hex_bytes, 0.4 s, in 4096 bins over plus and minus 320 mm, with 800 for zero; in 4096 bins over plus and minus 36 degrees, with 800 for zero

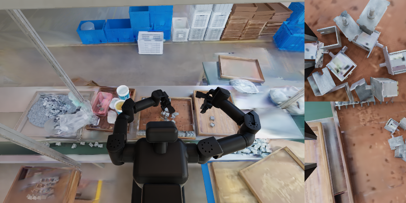R 398 1056 616, -24 96 -10, 24 16 96, 39. L 103 1162 699, 10 99 10, -88 14 -46, 34. Camera 1274, -2 83 56, 100 2 0

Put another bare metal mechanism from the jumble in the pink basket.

800800800800800800A467FF7FD8038007F4802DF7
